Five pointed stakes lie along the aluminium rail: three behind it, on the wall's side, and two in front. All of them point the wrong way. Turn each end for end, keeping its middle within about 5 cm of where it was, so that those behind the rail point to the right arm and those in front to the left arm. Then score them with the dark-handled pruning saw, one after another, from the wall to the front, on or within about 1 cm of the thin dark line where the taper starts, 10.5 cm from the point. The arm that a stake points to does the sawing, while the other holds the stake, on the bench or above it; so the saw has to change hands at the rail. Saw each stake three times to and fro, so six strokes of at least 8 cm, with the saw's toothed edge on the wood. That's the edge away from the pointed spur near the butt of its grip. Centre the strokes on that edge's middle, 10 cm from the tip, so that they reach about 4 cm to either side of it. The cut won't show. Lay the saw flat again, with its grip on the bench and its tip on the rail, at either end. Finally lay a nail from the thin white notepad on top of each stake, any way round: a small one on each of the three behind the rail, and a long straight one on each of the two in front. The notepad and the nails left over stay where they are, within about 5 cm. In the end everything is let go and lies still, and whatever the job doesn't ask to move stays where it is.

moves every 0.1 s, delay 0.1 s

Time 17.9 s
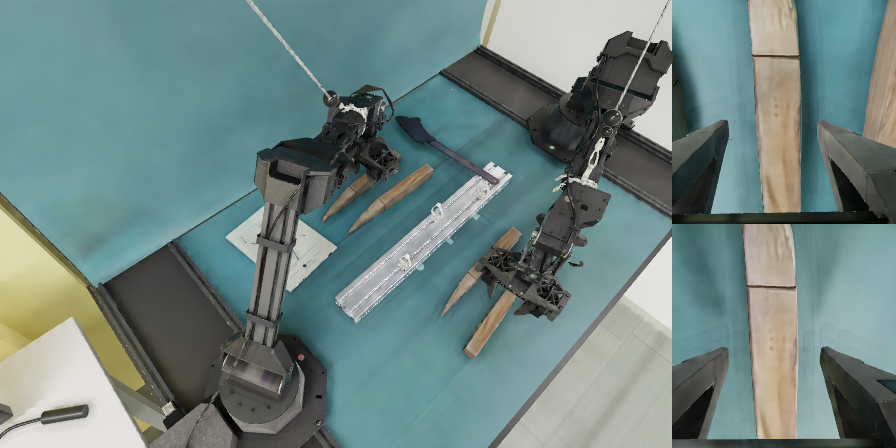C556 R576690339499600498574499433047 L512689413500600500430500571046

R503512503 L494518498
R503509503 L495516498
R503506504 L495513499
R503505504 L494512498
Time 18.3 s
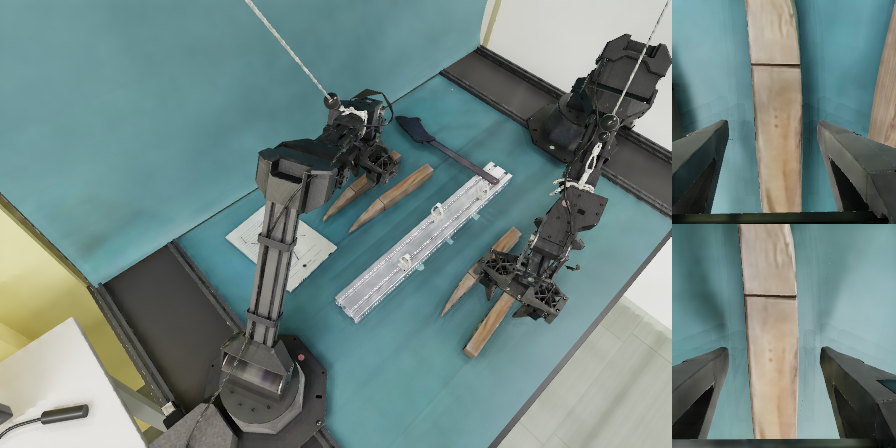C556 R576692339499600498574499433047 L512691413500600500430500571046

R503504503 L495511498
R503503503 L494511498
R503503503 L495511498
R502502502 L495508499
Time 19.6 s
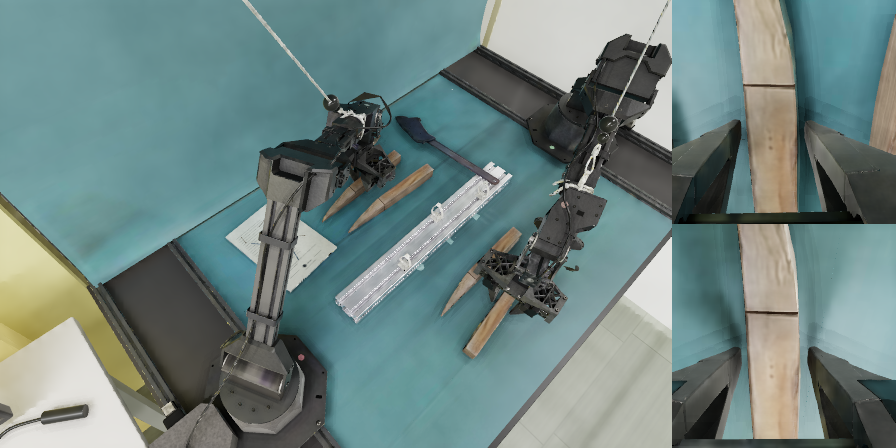C556 R577694340500600500574500433030 L510694413499600498430501572029

R499499499500500500475 L501500500500500500474
R500500500500500500475 L500500500500500500474
R499499499500500500475 L500500500500500500474
R500490499 L500486500
R499480499 L500473500
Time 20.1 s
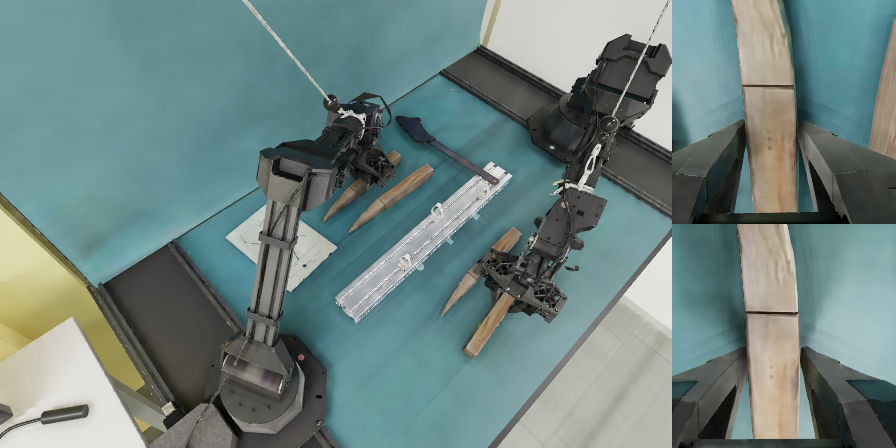C556 R577693340500600500574500433026 L510694412499600498430501572026

R499469499499502501490 L500453501501503499490
R499461498498505501490 L501436502503506499490
R499460498497507502490 L501436503503508498490
R500465498497508502490 L500443502503507499490
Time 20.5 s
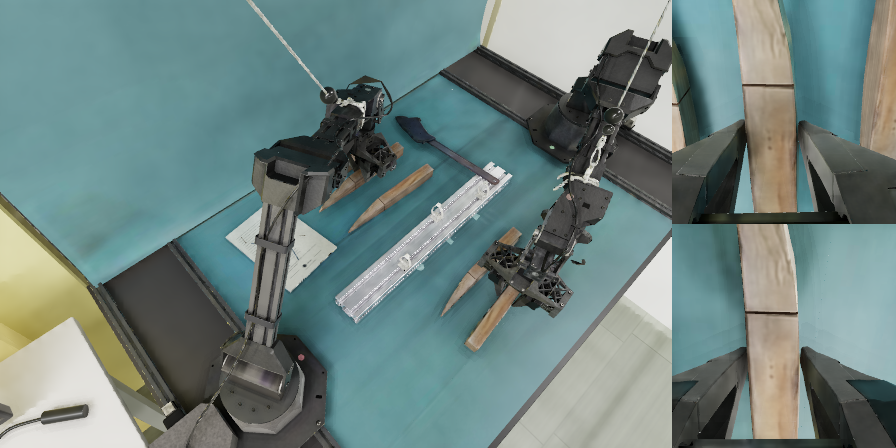C556 R578687341501600502572500430026 L510682411498600496434502575026

R500476498498520502490 L500462502503520499490
R499484497498531502490 L500476503503534499490
R499488496498543502490 L501485503502549499490
R499489496498551502490 L501488503502557498490
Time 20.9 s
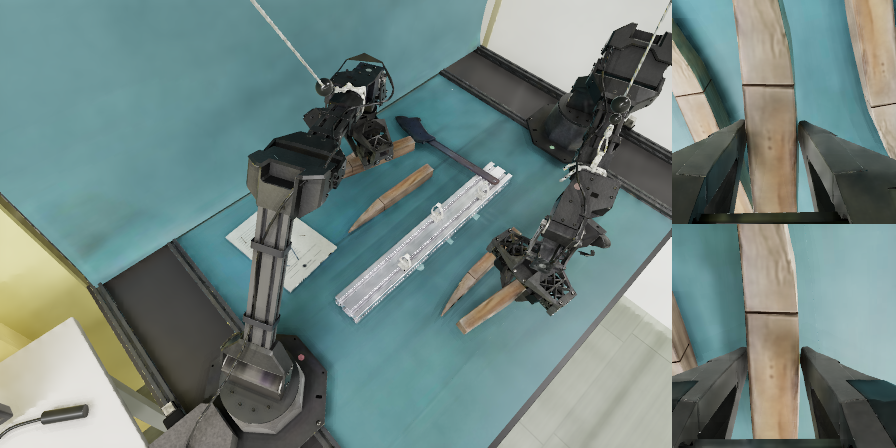C556 R578683341501600502547501412026 L510673411498600496462503592026

R498489496498554502490 L500489503502560498490
R498490496498554502490 L501490503502560499490
R499491496498555502490 L501490504502560499490
R499492497498555501490 L500491504502560499490
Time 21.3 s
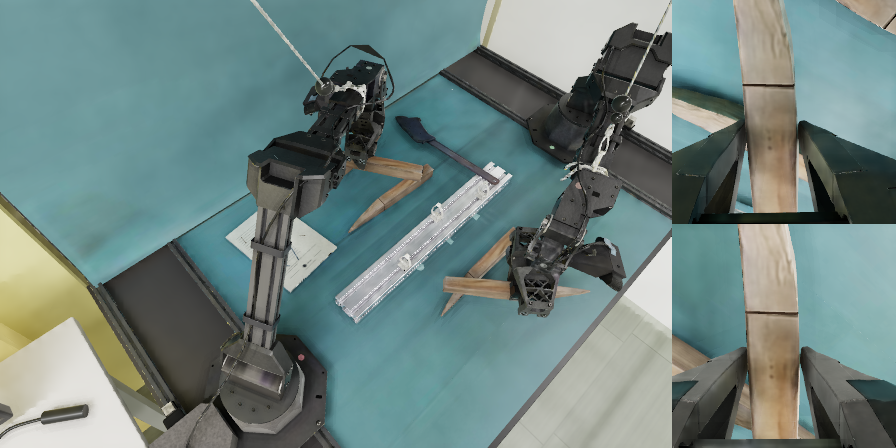C556 R578682341501600502478502402026 L510672411498600496538505592026

R499492496498555501490 L501492503502561499490
R499493496498555501490 L501493503502561499490
R499492496498555502490 L502493504502561499490
R498493496498555502490 L502493503502561499490
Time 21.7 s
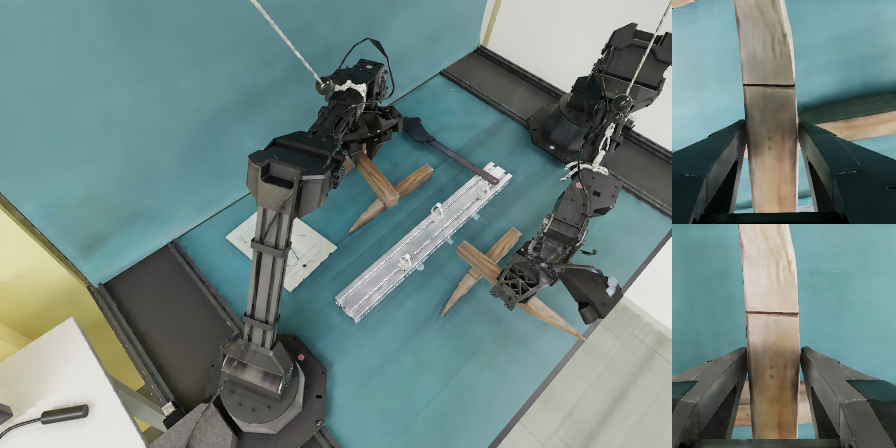C556 R578681341500600502419501442026 L509672411498600496593504537026

R498493496498555502490 L503493502502561499490
R499494496498554501490 L503493502502561499490
R498494496497554501490 L503493502502555499490
R498494496497555502490 L503493501502548499490
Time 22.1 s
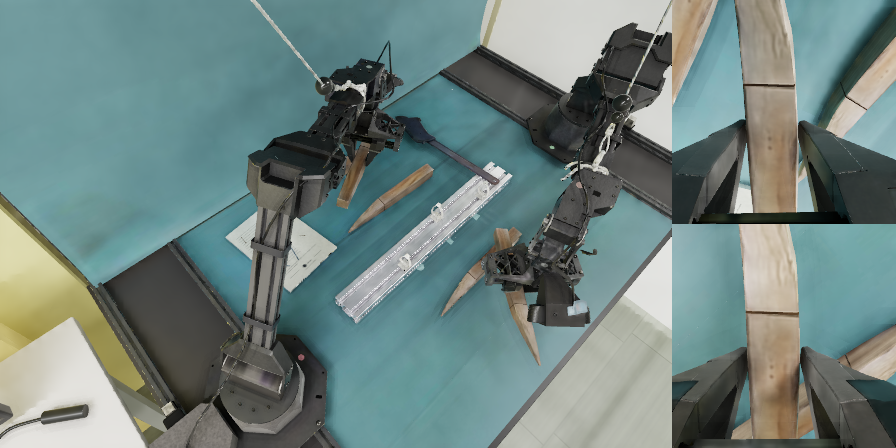C556 R578681341500600502401500510026 L509672412497600496592501460026

R497494497498549502490 L503502500502530499490
R497494498498543501490 L503512500502515499490
R498499499498528501490 L502523500502508499490
R499503499498516501490 L502530499502507499490
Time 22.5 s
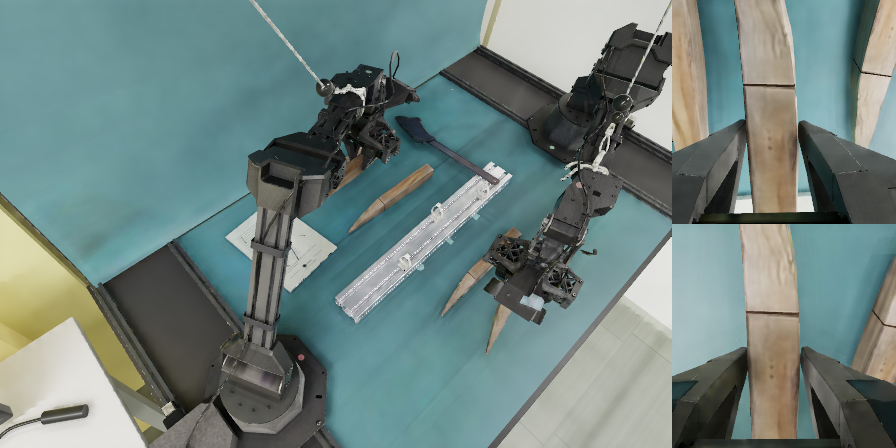C556 R578681341500600502424499565026 L509675412498600497572500430026

R499504500498508501490 L502530499501506499490
R499510500499505501490 L502526499501504500490
R499515501499504501490 L503521500
R499517501499503500490 L503518500
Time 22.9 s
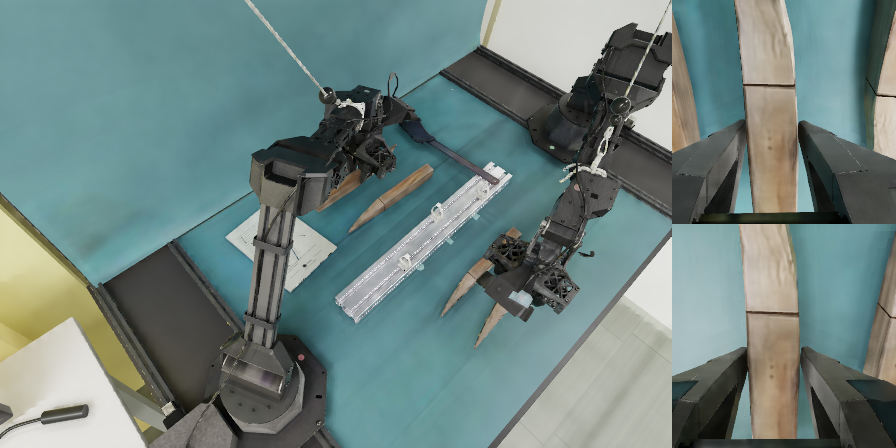C556 R578684341500600501432499573026 L509685411498600498568500426026

R500518501 L503514500
R499515501500502500490 L503510499
R499513501 L503507500
R499512501 L503507500
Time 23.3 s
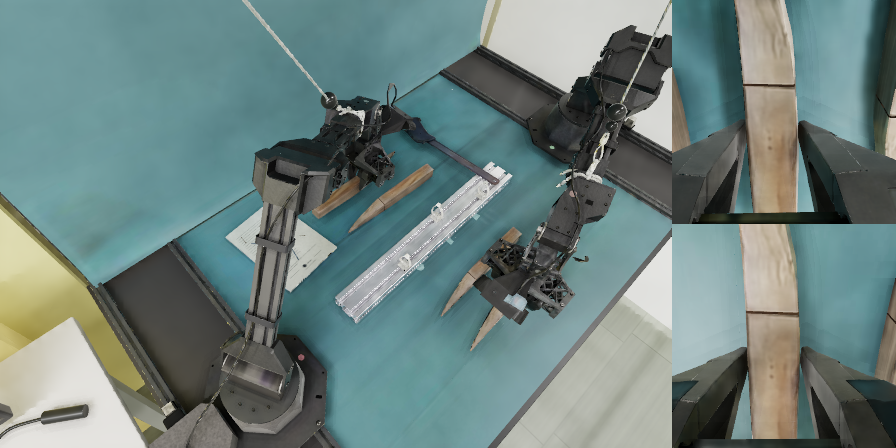C556 R578688341500600500433500574026 L509690411497600498567500426026

R499512501 L503507500
R499512501 L503506500
R499512501 L503506500
R499509501 L503504500
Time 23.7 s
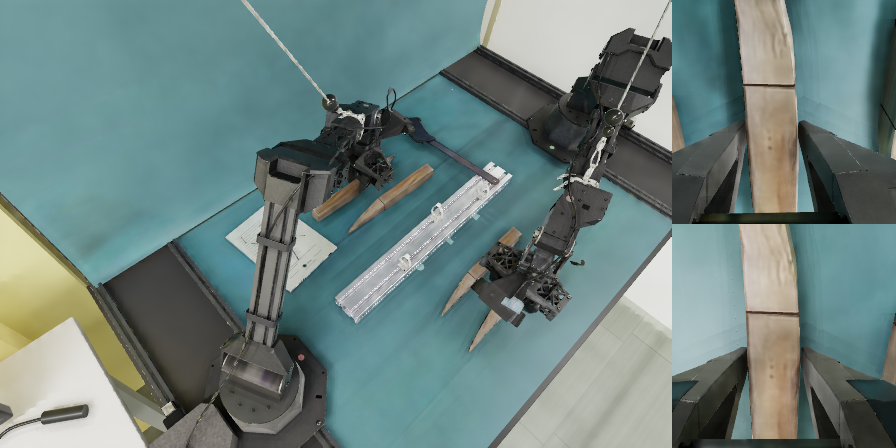C556 R578691341500600500433500574026 L509693411498600498567500426026

R499507501 L503501501
R499505501 L503501500
R499504501 L503501500
R499504501 L503501500
R499504501 L503501500
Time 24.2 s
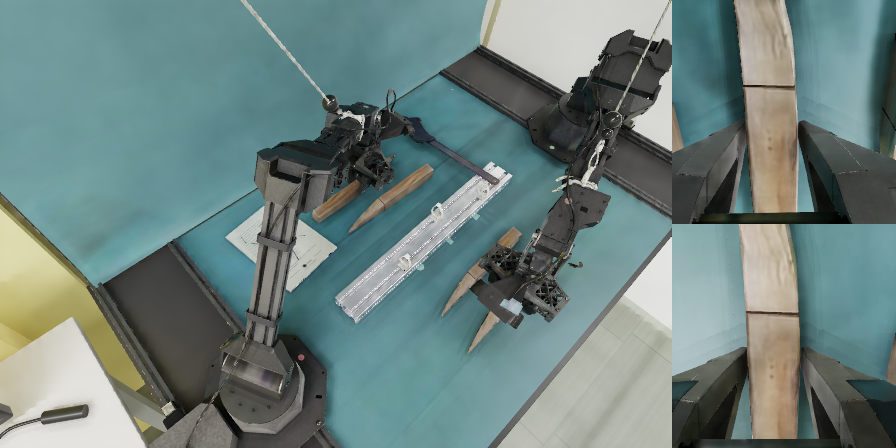C556 R578692341500600500433500575026 L509693411498600498567500426026

R499502501 L503501500
L503500500
L503500499
L502500499
L502500499
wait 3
L500499499500501500522
L500499499500501500522
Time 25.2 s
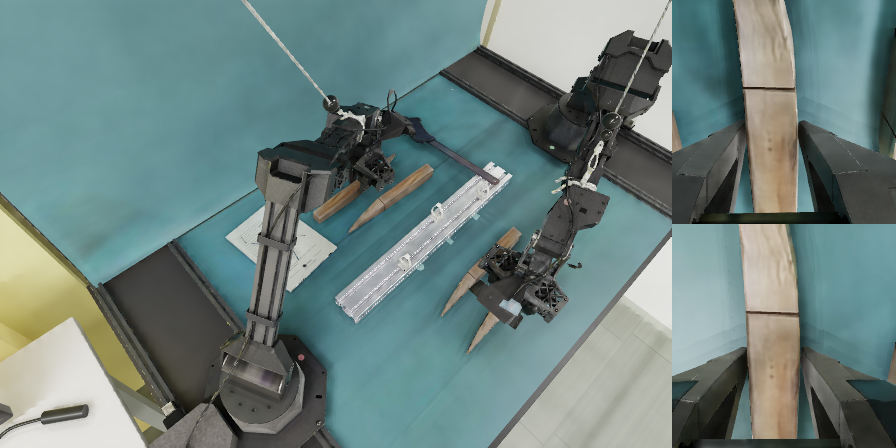C556 R578693341500600500433500575026 L509694411498600499567501426027

L501500500500500500518
hold
L498498502
L498499502
